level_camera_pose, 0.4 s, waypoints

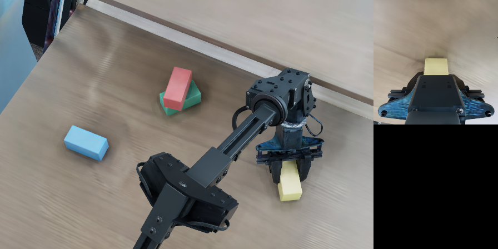R 154 824 351, 5 90 -43, 99 0 12, 29. Camera 851, 0 89 46, 100 0 0
R539706338505590457599500512029

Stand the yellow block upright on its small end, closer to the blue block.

R538696338506591459599499513000
